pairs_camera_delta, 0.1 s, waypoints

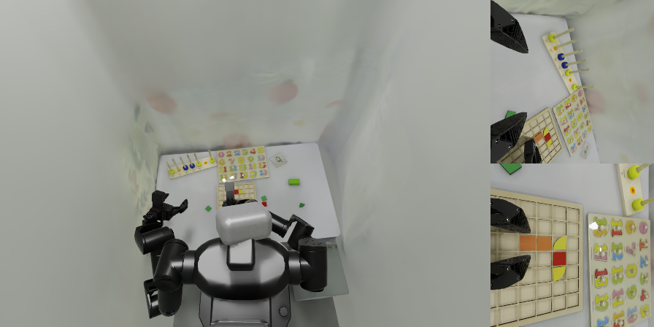R -76 218 1505, -3 -1 100, 100 -8 3, 36. L -334 163 1317, 25 -38 89, 95 26 -16, 92. Camera 1444, -1 -49 -87

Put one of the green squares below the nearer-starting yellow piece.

R: position x=+13 y=-12 z=-17 rotation rx=+0.5 ry=-0.3 rz=-0.1 grip=+1
